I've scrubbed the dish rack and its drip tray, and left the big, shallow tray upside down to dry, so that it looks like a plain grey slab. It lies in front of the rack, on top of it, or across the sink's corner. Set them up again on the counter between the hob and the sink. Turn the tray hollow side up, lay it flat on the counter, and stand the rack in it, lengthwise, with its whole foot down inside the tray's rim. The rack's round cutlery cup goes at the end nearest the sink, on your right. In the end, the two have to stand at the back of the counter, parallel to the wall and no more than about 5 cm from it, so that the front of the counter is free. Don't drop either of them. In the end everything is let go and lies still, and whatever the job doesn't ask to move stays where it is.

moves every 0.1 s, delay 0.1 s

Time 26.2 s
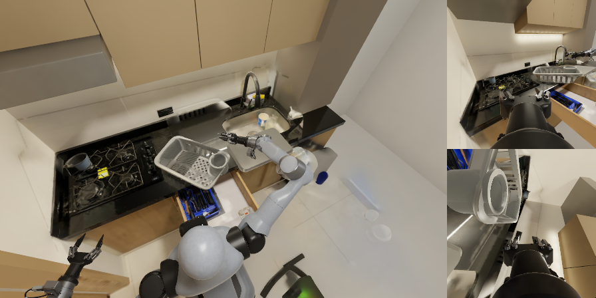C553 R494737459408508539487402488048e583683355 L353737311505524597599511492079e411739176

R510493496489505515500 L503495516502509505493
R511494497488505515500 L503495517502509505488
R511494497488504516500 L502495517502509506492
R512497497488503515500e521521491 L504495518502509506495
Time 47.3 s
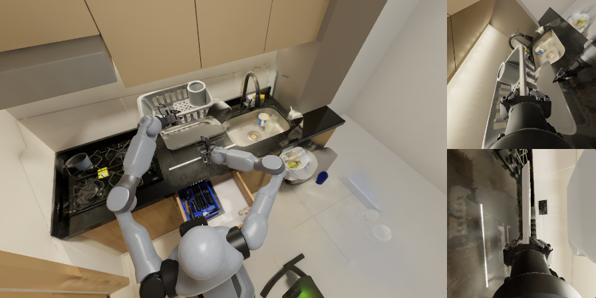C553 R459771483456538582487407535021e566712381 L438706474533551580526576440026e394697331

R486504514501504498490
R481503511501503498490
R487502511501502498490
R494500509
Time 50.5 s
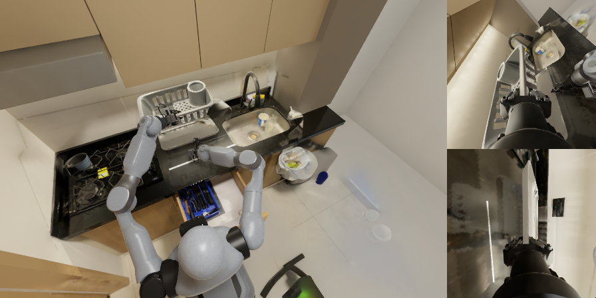C553 R447786491466550580479413545019e540709387 L438706474533551580526576440026e394697331

R503513498495500497490
R503512498495500498490
R503509498496500498490
R503508498497501498490e493494499
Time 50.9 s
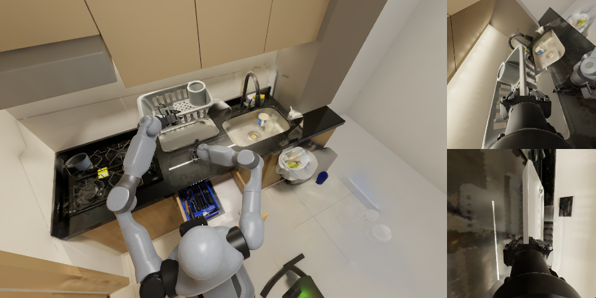C553 R447791490467556576476417550017e538708387 L438706474533551580526576440026e394697331

R501506499e492493499
R501504500498500499490
R502505500
R502506499497500499490
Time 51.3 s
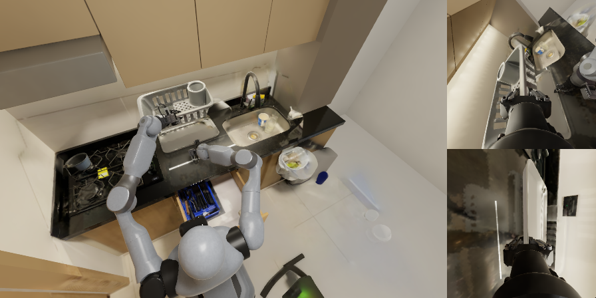C553 R448792490468558575476418552017e536707387 L438706474533551580526576440026e394697331

R501507498497500499490
R501504499
R501503499e495495499
R501503499e495495499
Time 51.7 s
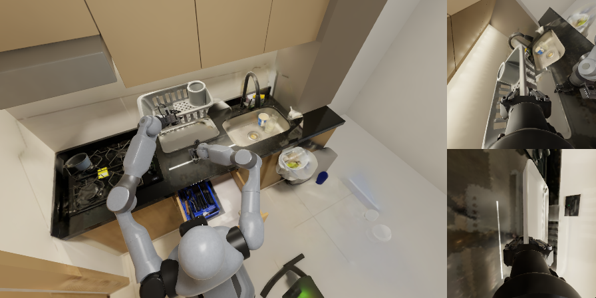C553 R448794490468560574475420554016e536706387 L438706474533551580526576440026e394697331

R502502500
R502502499
R501502499
R501502499
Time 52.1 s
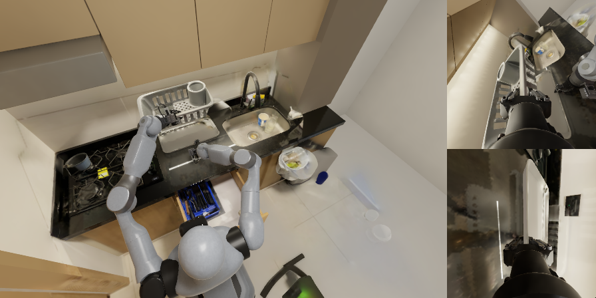C553 R448793490469560574475420554016e535705387 L438706474533551580526576440026e394697331

R501502499
hold
hold
hold
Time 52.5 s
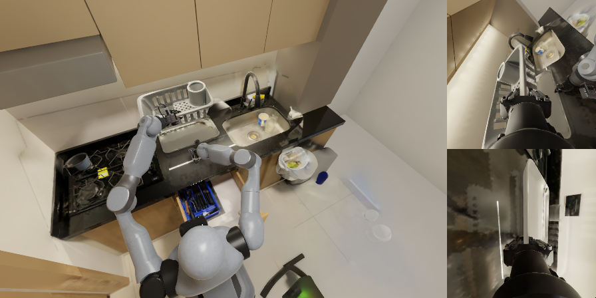C553 R448794490469560574475420554016e535705387 L438706474533551580526576440026e394697331

R499498502500500500515
R498495504500500500515
R498495503493500497512
R499498501486500494500
R502494496491500496500
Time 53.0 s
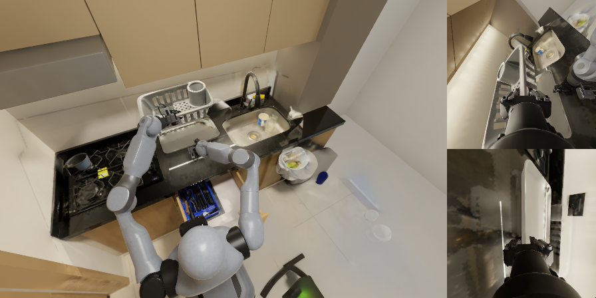C553 R448793490472569566471428563029e533703386 L438706474533551580526576440026e394697331

R505490491498501499500
R512484485500499500505
R516477482501497501505
R528471484504494503507
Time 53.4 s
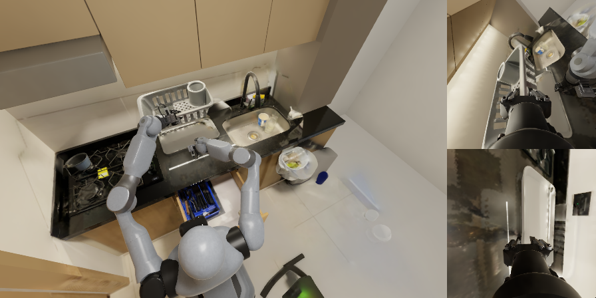C553 R453788484472571565470430564033e539697383 L438706474533551580526576440026e394697331

R535469485507491505505
R542467487507491506507
R541466486507490506505
R540464488508490506507
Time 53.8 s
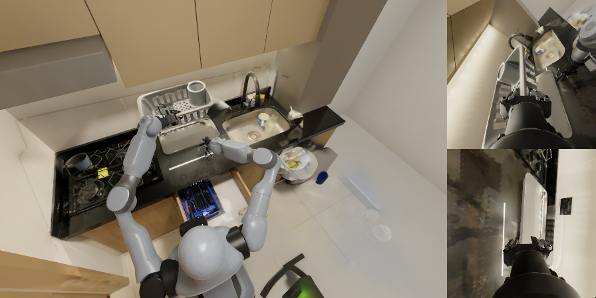C553 R469775479459562567467421552041e562693375 L438706474533551580526576440026e394697331

R542465488508490506505
R542465488508490506507e563520466
R542464490508491506505e560529465
R533468492506493506500
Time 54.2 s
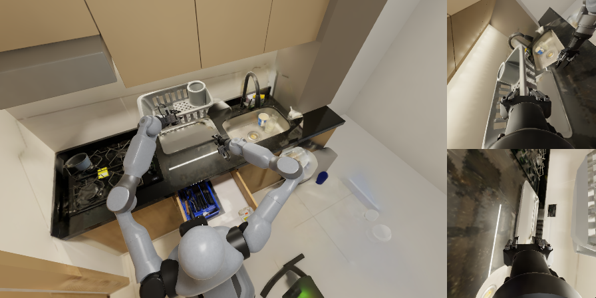C553 R488763474445551566466414538049e585697363 L438706474533551580526576440026e394697331

R525471494506494505500
R513484496504496503500
R504494500
R498496500
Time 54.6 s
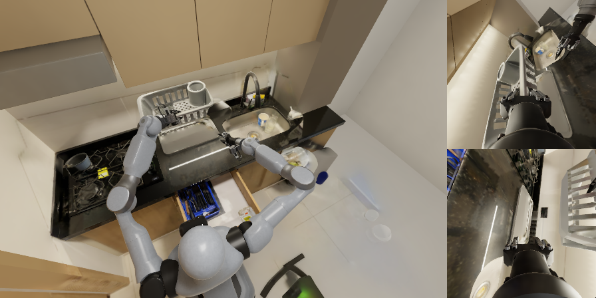C553 R494757472440546565467411532050e595703355 L438706474533551580526576440026e394697331

R499496501
R499496501
R499496501
R499497501
R500497501
R500498500
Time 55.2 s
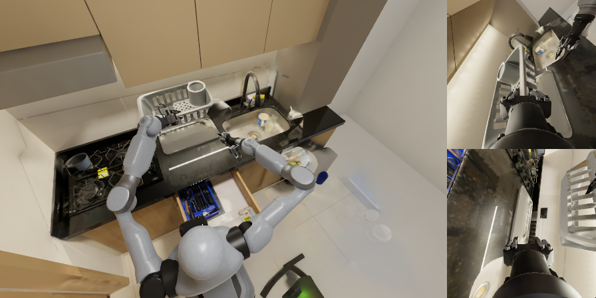C553 R494756472439545565468411532050e595703355 L438706474533551580526576440026e394697331

hold
hold
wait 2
L500512503
L501525505
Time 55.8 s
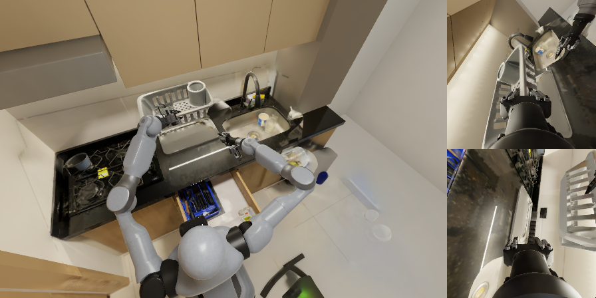C553 R494756472439545565468411531050e595704355 L438706475533550580527576441026e394699331

L502537506
L503541506499499500490
L502538506
L502538505
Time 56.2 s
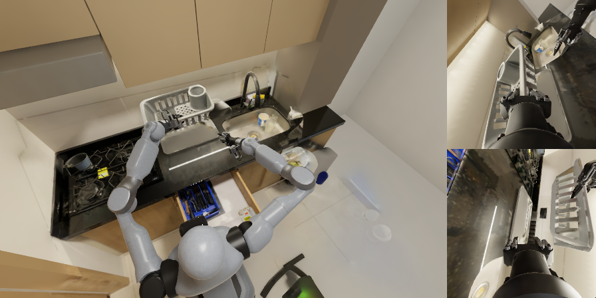C553 R494756472439545565468411531050e595704355 L439721477532551580527576441026e392705332

L502539506
L503540506500500501490
L503525503
L503525503
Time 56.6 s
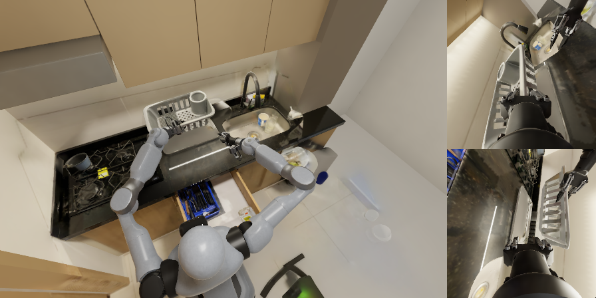C553 R494756472439545565468411531050e595704355 L439734480531551580527576441026e391711333

L502529506
L503541506500499500490
L503528503
L505525503
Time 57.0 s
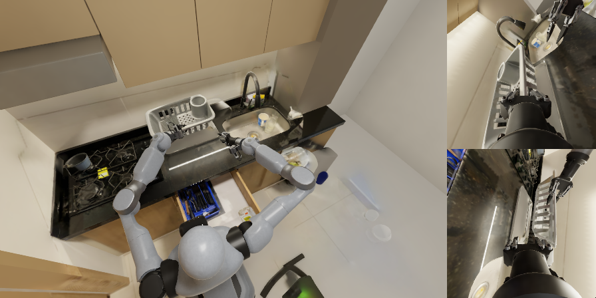C553 R494756472439545565468411531050e595704355 L439746482530550581528577442026e391717334

L504529505
L504538506
L504540504
L503533504
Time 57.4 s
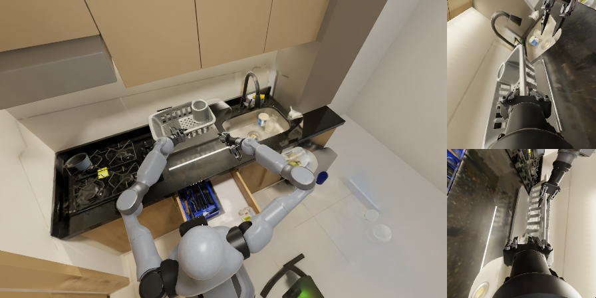C553 R494756472439545565468411531050e595704355 L440757484530550581528577442026e392723335

L503526502
L503521501
L503517500
L503517500
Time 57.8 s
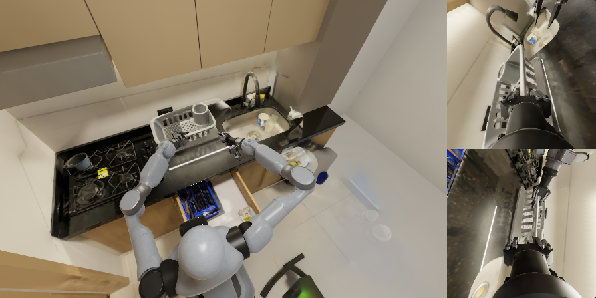C553 R494756472439545565468411531050e595704355 L440765484530550581528577442026e393727336

L503511500
L503509500
L503508500
L503509499
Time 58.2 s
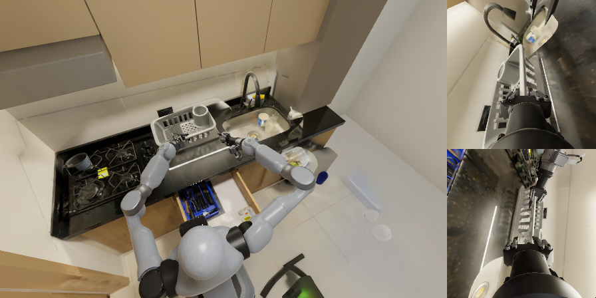C553 R494756472439545565468411531050e595704355 L440770484530550581528577442026e393729336

L503508500
L503506500e502497501
L503506500e501497501
L503505500
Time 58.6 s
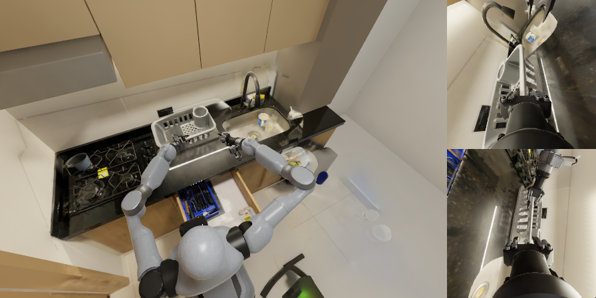C553 R494756472439545565468411531050e595704355 L440772484530550581528576442026e393729336

L503504500
L503504500
L503503500
L503502500
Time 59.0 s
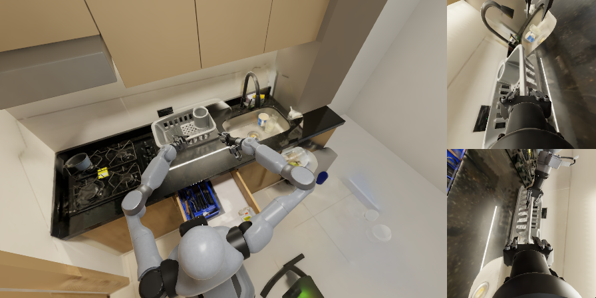C553 R494756472439545565468411531050e595704355 L440773484530550581528577442026e393729336

L503502500
L503502500
L503502500
L503501499
L502501499
hold
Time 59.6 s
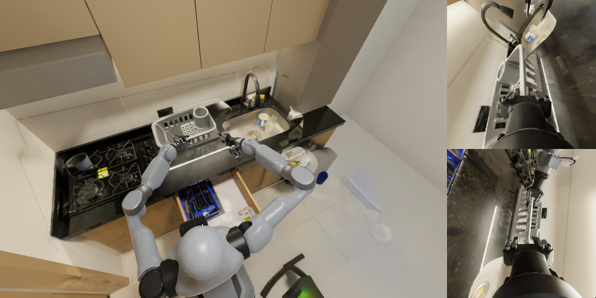C553 R494756472439545565468411531050e595704355 L440773484530550581528577442026e393729336

hold
hold
L500502500500499500509
L500503500
L500503499500500500525
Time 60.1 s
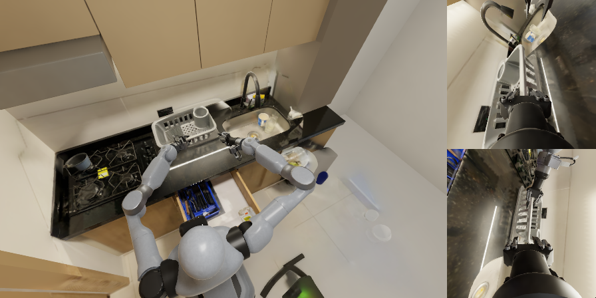C553 R494756472439545565468411531050e595704355 L440773485530550582528577443027e393729336

L500503499499500500524
L501504498499500500517
L500503499
L500503499
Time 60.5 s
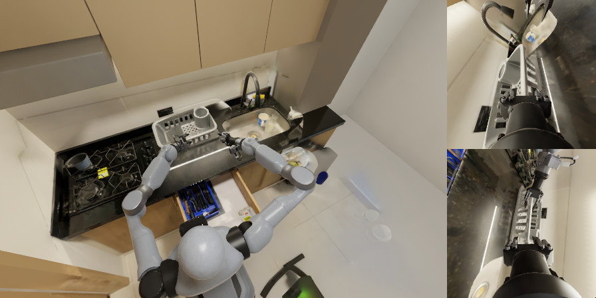C553 R494756472439545565468411531050e595704355 L441773485530549582528577443050e393730336

L499504499
L499503499
L496497492
L494491484
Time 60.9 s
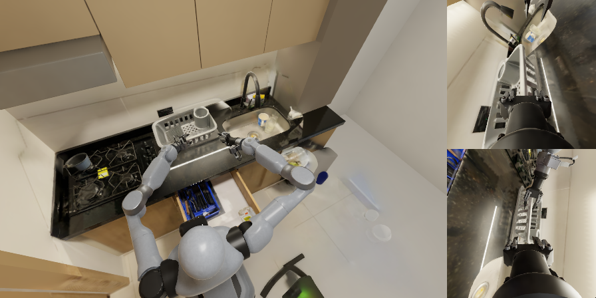C553 R494756472439545565468411531050e595704355 L440774483530550581528577442050e391729335

L491481476
L492475470
L491472465
L491472461
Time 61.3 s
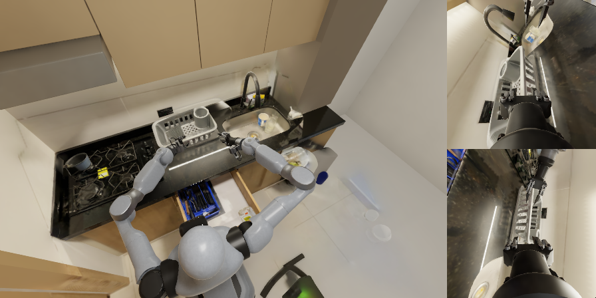C553 R494756472439545565468411531050e595704355 L435766472529550581529577442050e380726327

L492476465
L495481471
L497485477
L496487482
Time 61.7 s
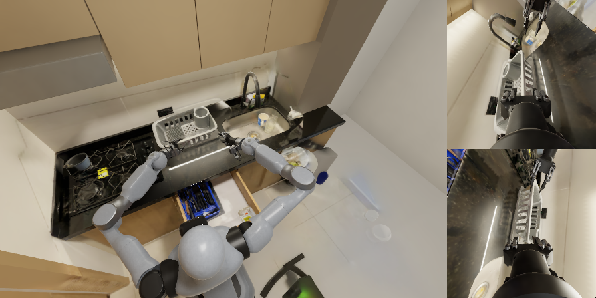C553 R494756472439545565468411531050e595704355 L431759460530550581528577442050e370722318

L498491489
L498493491
L498493491
L496493492
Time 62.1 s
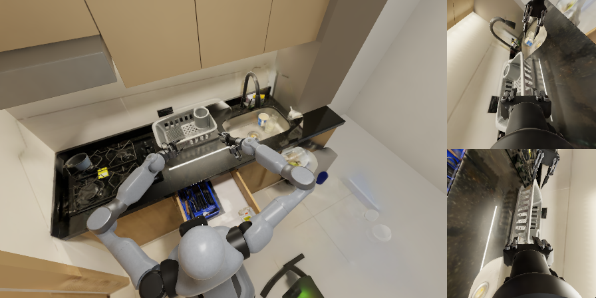C553 R494756472439545565468411531050e595704355 L430756456530550581528577442050e367721314

L497494494
L498495495e497492495
L498495495e498492495
L497496495
